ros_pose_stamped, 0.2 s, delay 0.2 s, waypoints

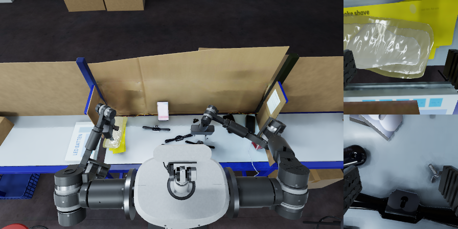R 485 -164 58, 21 0 -98, -4 -100 -1, 70. L 474 426 114, -2 1 -100, -100 1 2, 80. Camera -171 21 1281, 56 1 -83, -1 -100 -2
right_pose: {position: {x: 0.4849, y: -0.1645, z: 0.0580}, orientation: {x: -0.994, y: 0.019, z: -0.108, w: 0.001}}
right_gripper: {position: 0.0704}
left_pose: {position: {x: 0.4744, y: 0.4258, z: 0.1144}, orientation: {x: 0.702, y: -0.712, z: -0.009, w: 0.002}}
left_gripper: {position: 0.0800}

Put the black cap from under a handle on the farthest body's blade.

right_pose: {position: {x: 0.5969, y: -0.1555, z: 0.0613}, orientation: {x: -0.974, y: -0.190, z: -0.124, w: 0.025}}
right_gripper: {position: 0.0700}
left_pose: {position: {x: 0.4742, y: 0.4258, z: 0.1141}, orientation: {x: 0.702, y: -0.712, z: -0.008, w: 0.003}}
